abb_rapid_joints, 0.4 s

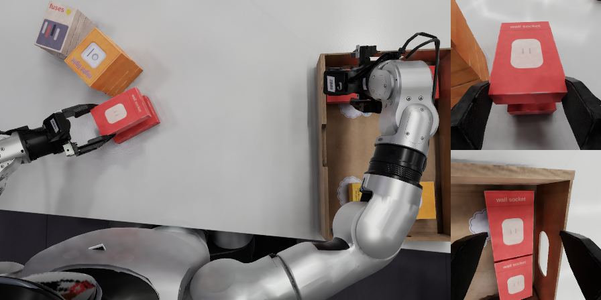R joints -37 -68 32 40 -7 -22 70, 313 -326 76, 29 16 -94, 96 1 30, 66. L joints 1 61 -24 -11 -36 5 -41, 247 115 66, 38 -79 -48, -90 -43 -1, 52. Camera 147 -198 740, 7 13 -99, 1 -99 -13
T_ROB_R: MoveAbsJ [-36.9,-67.8,32.0,39.9,-7.1,-21.7,70.0], vmax, fine, tool0;
T_ROB_R: g_MoveTo 65.6;
T_ROB_L: MoveAbsJ [1.4,61.0,-23.7,-11.0,-36.4,5.0,-41.3], vmax, fine, tool0;
T_ROB_L: g_MoveTo 52.1;

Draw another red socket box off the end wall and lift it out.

T_ROB_R: MoveAbsJ [-36.8,-67.5,32.4,40.5,-7.8,-21.3,69.8], vmax, fine, tool0;
T_ROB_R: g_MoveTo 65.1;
T_ROB_L: MoveAbsJ [2.0,60.8,-23.8,-10.8,-36.7,4.6,-41.6], vmax, fine, tool0;
T_ROB_L: g_MoveTo 40.1;
